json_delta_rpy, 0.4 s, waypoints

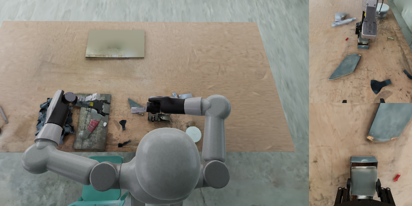R 366 20 61, 9 0 -100, 99 -9 9, 49. L 392 328 160, 0 -70 -71, -100 1 0, 69. Camera 55 36 1179, 34 -2 -94, -2 -100 2

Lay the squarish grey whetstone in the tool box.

{"right": {"position": {"x": -0.5, "y": -1.2, "z": -8.1}, "rotation": {"roll": -0.4, "pitch": 0.2, "yaw": 0.2}, "grip": 0.53}, "left": {"position": {"x": -0.3, "y": -0.3, "z": 0.0}, "rotation": {"roll": 0.0, "pitch": 0.0, "yaw": -0.1}, "grip": 1.00}}
